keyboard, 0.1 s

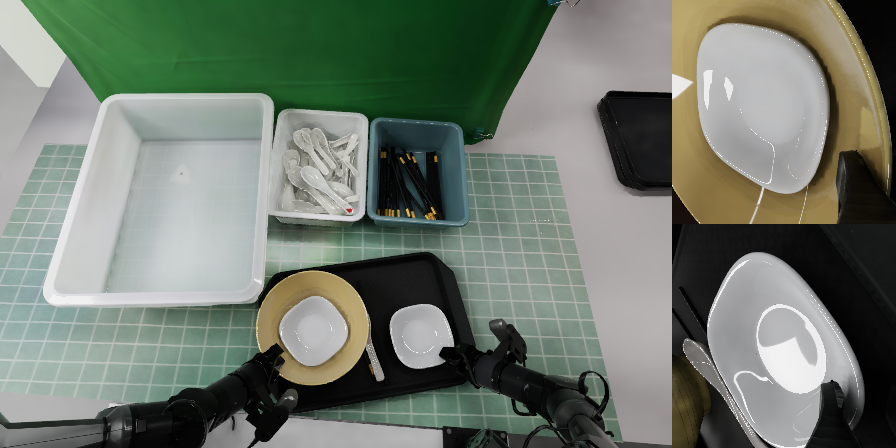R 249 815 93, -53 77 35, 63 64 -44, 30. L -100 775 78, 38 83 42, -58 56 -59, 6. Camera 845, 2 90 44, 100 -2 0

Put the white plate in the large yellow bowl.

R> x4 L> x6
